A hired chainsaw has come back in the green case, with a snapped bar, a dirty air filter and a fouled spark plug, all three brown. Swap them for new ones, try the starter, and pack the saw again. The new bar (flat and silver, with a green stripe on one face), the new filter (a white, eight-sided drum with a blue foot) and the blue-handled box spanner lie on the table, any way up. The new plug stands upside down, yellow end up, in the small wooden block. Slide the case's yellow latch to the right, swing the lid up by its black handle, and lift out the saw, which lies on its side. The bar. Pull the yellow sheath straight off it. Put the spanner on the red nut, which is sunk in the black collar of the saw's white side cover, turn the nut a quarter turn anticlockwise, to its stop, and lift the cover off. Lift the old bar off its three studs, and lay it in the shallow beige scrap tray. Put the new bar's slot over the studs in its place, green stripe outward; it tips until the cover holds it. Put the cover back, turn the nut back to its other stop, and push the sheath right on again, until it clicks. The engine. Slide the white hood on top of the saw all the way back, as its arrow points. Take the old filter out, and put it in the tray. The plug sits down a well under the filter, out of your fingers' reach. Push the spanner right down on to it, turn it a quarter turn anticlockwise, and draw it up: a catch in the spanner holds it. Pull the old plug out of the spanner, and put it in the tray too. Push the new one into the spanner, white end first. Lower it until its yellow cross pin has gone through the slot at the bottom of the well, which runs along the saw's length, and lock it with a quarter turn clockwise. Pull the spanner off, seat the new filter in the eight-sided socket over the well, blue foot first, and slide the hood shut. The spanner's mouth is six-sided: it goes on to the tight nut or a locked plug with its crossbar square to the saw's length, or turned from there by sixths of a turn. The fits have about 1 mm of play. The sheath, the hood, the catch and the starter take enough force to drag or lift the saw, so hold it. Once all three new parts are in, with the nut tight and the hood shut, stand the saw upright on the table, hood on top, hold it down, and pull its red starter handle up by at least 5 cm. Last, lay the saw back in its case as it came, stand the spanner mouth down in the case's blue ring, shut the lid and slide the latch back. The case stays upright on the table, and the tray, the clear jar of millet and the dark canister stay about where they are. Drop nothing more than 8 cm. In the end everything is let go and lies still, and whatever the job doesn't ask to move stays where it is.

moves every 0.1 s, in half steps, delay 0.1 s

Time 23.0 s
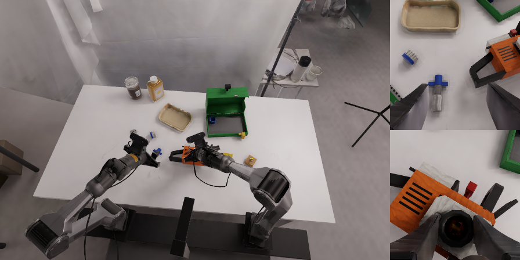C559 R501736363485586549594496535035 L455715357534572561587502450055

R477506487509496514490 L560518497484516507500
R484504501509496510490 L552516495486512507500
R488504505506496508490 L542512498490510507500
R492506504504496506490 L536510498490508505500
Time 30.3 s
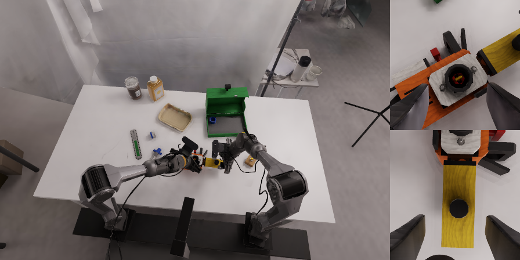C559 R527739355466594504514501599061 L496735356534583545579501439055

hold
hold
hold
R494516502 L504512508
R488530503 L511526515
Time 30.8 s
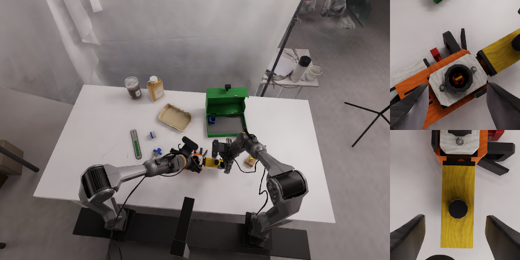C559 R527739355466594504514501599061 L496735356534583545579501439055

R482542503 L513536521
R480544503 L515540525
R478540503504498502500 L513536525500498498500
R480536503 L511530525
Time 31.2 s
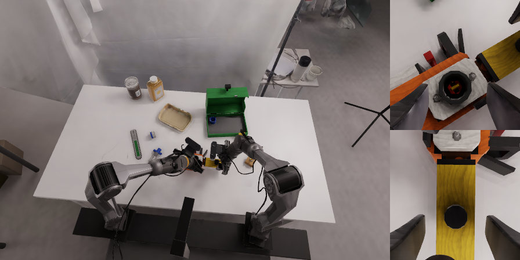C559 R525747356466594504515501599061 L499742359534583544578501438055

R486522501 L505518518
R490508499 L499508512
R492500498 L494502508
R494498496 L494502508
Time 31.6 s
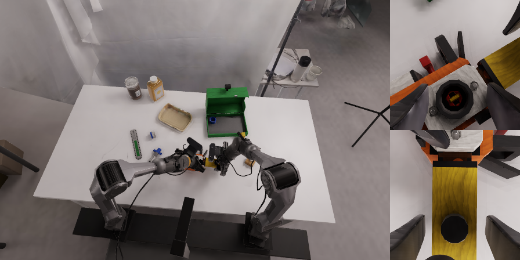C559 R524750356466594505515500599061 L500744360535582544578500438055

R494500496 L494502506
R494500498 L494502506
R496498498500498500460 L494502504500498500460
R498498498500498500460 L496502504500500500460
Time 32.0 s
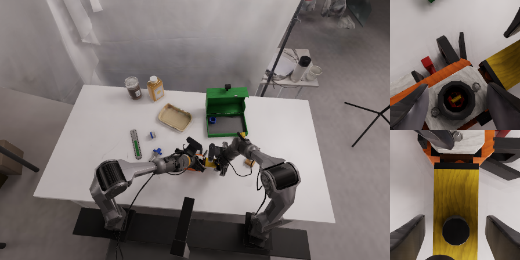C559 R524750356466594505515500599047 L500744361535582545579500438040

R498500500500498500460 L498502502500500500460
R498500500500500500460 L498502498500500500467
R498498500500500500460 L498502498500500500467
R498500500500500500460 L498502498500500500467
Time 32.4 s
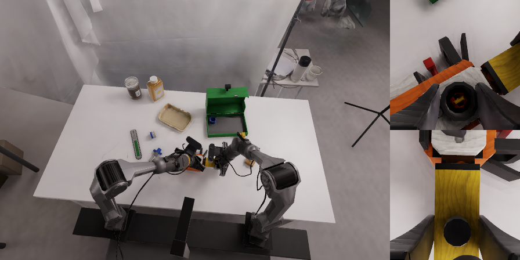C559 R524750356466594505514500599041 L500744361535582545579500439034

hold
hold
hold
hold
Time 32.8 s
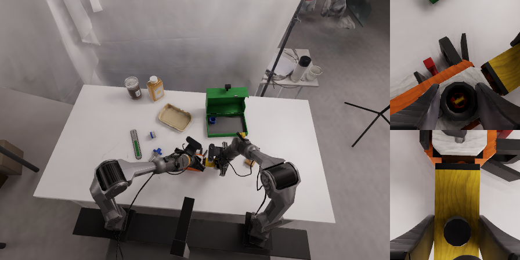C559 R524750356466594505514500599041 L500744361535582545579500439034

hold
hold
R512500499
R526500499
R554500495
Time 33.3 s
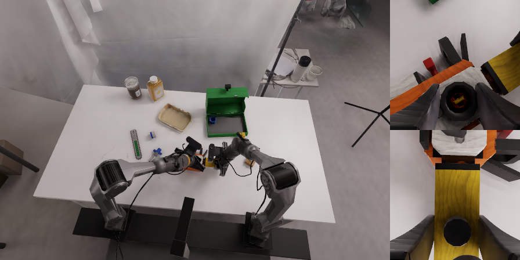C559 R524750356466594505514500599041 L500744361535582545579500438034

R580502490
R569502488
R584502491 L488502505
R604506492502500494490 L479502511500494508490
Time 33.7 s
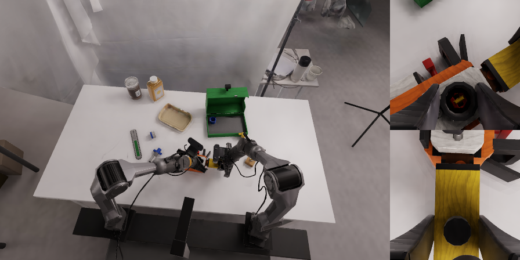C559 R529749354462592504514502599041 L504743359541580544577495436034

R624508489502500492490 L473504512501494512490
R606512494503500490490 L463506514501494514490
R586506491504500492490 L475502511500494508490
R585506485 L482500507500496506490
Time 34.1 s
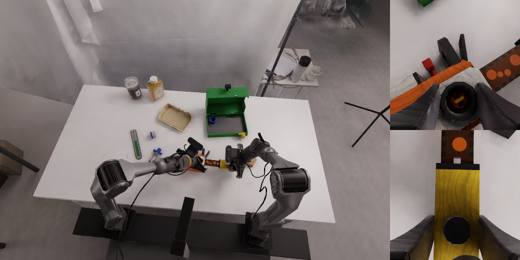C559 R543750354464593504515501599041 L502744361538581545578498437034

R575506486 L490502503
R546522465 L496502500
R521536447
R511536447
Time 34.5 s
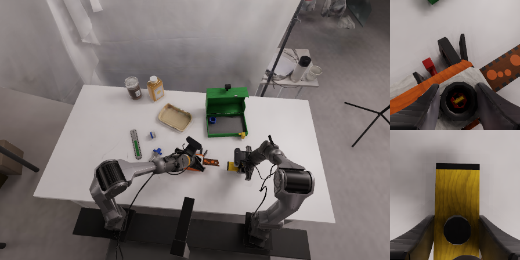C559 R552753350466594504514501599041 L500743361536582545579500438034

R508538471 L502502500500502500522
R508542492 L502500500500502500522
R506532500 L502500500500500500517
R506518498 L510496497
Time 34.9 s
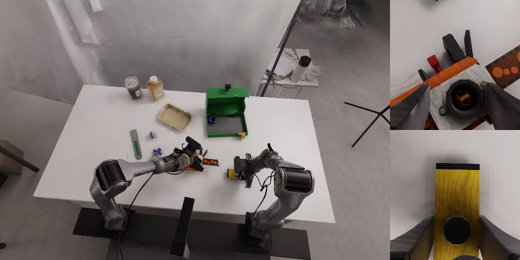C559 R552760345466594505513499599041 L498744362533583545579502439054

R506506496 L512496497
R506504494 L512496497
R506504494 L510496497
R506504494 L510496499
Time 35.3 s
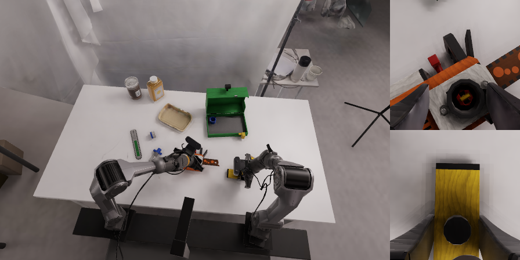C559 R552760346466594506514499599041 L498744362533583545579502439054

R506504494498502500520 L503482490
R506502494498500500520 L495470480
R504502496500500500517 L483452475
L471444474
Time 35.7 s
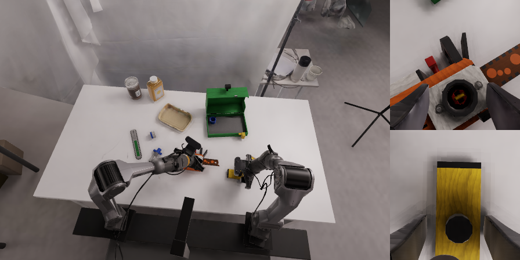C559 R553761345466594506515500599060 L499740360536582546579500439054

L452458501499494512500
L437474527495488520500
L442484537495486522500
L438488547493484522500
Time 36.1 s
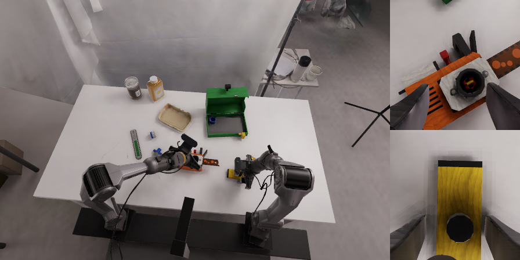C559 R553761345466594506515500599060 L491735362527585545582505443054

L435492552491484523500
L435498552489486523500
R496470500 L430508546483488525491
R494440500 L426514542479488525491
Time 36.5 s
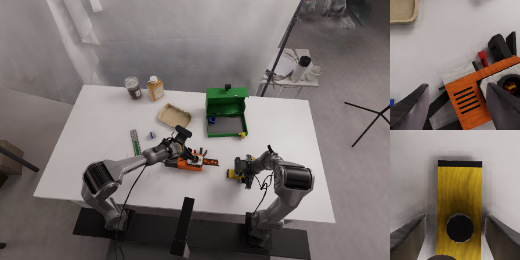C559 R553760345466594506515499599060 L482734370514589543586511450050

R492430502500498502500 L434514534479490521495
R471436518500500508500 L433518526477494519500
R448446531503500516500 L433520524475496517500
R438452537503502518500 L437522519473496516500
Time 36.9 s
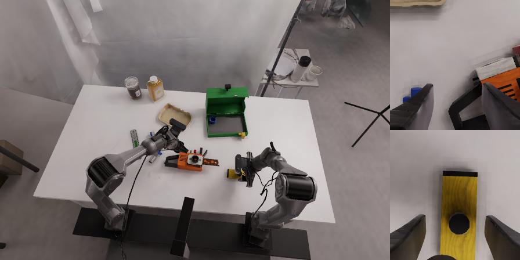C559 R551752345464593505513500599060 L472736375503594534587514453046

R428452540505504522500 L441526515473496512500
R424452538503504524500 L445528511470498508500
R426456536501502524500 L448528509472500506500
R443468527501502518500 L462520506478500503500
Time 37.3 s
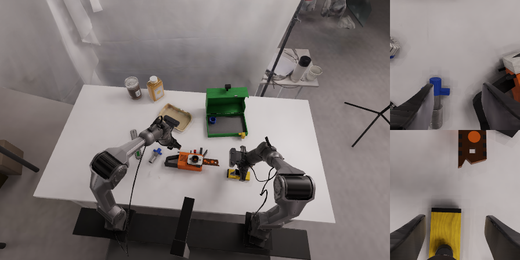C559 R541746351455589507513499599060 L463740378497598519587512453046

R455476518499502514492 L468520502480502501500
R465480514499502510492 L470522502480502501500
R469482514499502510500 L470524502480502501500
R473482514499502510500 L474520499482500499500
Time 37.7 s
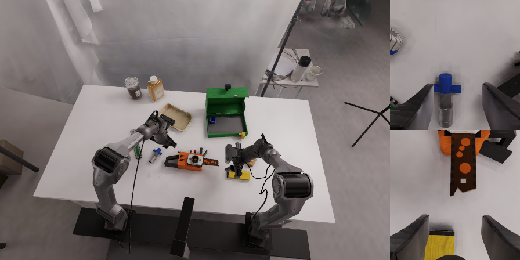C559 R535743353450586507513499599053 L457744380497599509587508452046

R477484511498502508500 L478516497486500499500
R480486509500502506500 L484510499490502499500
R484488507 L488510499490502499500
R486490507 L488510499490502499500
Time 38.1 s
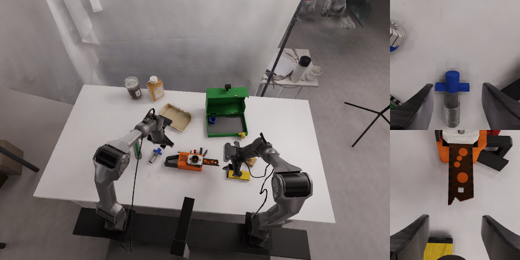C559 R533742354448585507513500599053 L454747380497600503588504452046

R488490507 L486512497490500499500
R490490509 L486512497490500501500
R490492509 L488506497492500500500
R492492506 L494502496494502500500
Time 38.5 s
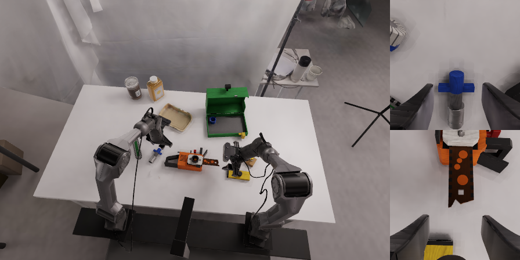C559 R532741354448585507513500599053 L452749380498600499588502452046

R494496502 L496500496
hold
L498498498
L498498498
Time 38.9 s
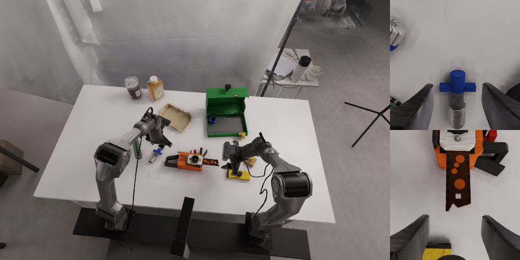C559 R531741355447584508514500599053 L452749380498600498587501451046

hold
hold
hold
hold
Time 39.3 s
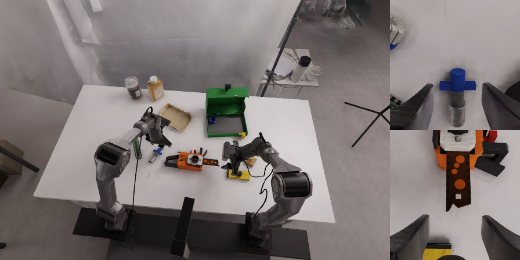C559 R531741355447584508514500599053 L452749380498600497587501451046

hold
L500520498494500502500
L502540498488500507500
L502552498484500509500
L502554496484500509500
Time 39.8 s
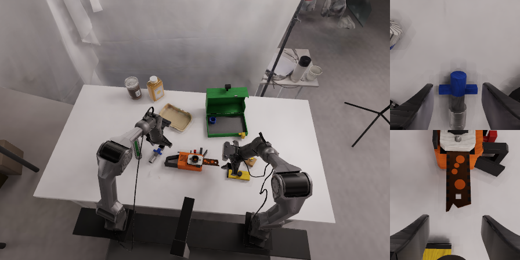C559 R531741355447584508514500599053 L452753380496600493587500451046

L502546496486500509500
L500540498488500509500
L502524498494500506500
L502510498
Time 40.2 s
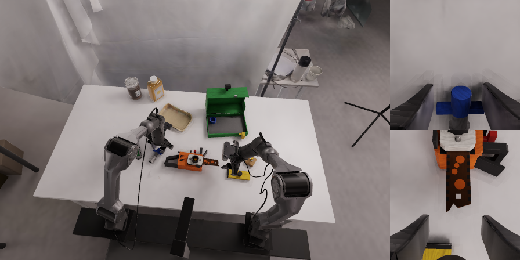C559 R531741355447584508514500599053 L451761379493599485588499452046

hold
hold
hold
hold
L500500500500500502460
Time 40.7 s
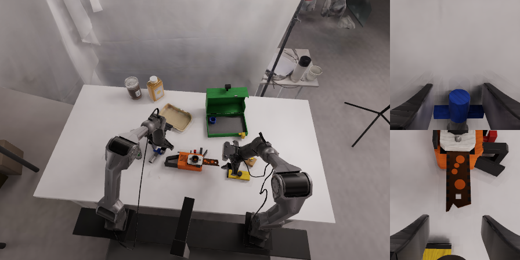C559 R531741355447584508514500599053 L452762379492598484588500452046

L498500500500500500460
L498500500500500500470
L500500500500500500482
L500500500500500500482
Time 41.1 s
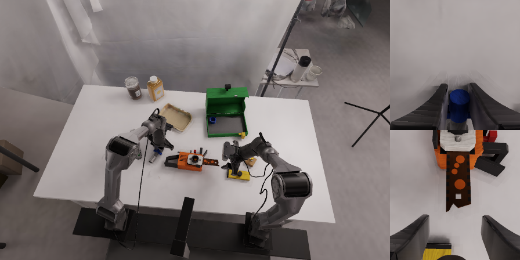C559 R531741355447584508514500599053 L452762379491598484588500452018

L500500500500500500482
L498486500508500496490
L498474502518500491490
L500454504529500484490
L502440508539500478490
L512430505543500474490
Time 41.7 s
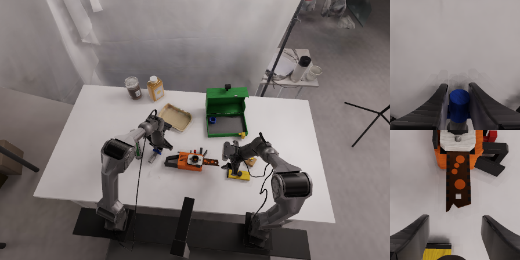C559 R531741355447584508514500599053 L452756379496600496587501451018

L518426503545502472490
L530426498542502470490
L536424494542502468490
L542426492542502468490
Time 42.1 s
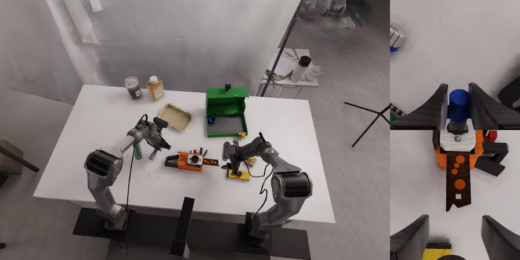C559 R531741355447584508514500599053 L454745378509598517587500451018

L545426490542502468490
L549430489542504468490
L549430489542504468490
L549432489542504466490
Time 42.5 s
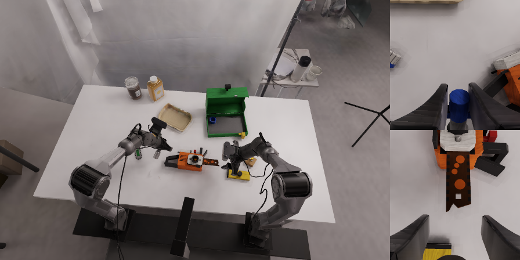C559 R531741355447584508514500599053 L461734376525589538586498448018

L549430487542504466490
L551430487542504466490
L553430485542502466490
L555432483542502466490
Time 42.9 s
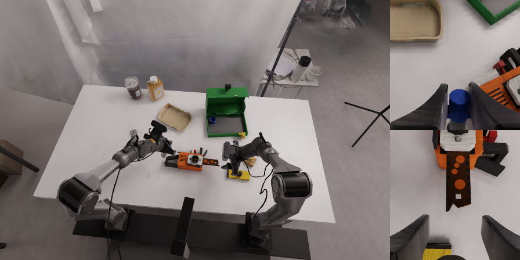C559 R531741355447584508514500599053 L469724373541573554583495444018

L557434483542502466490
L561436481540502464490
L565436476540500464490
L541452486529498472490
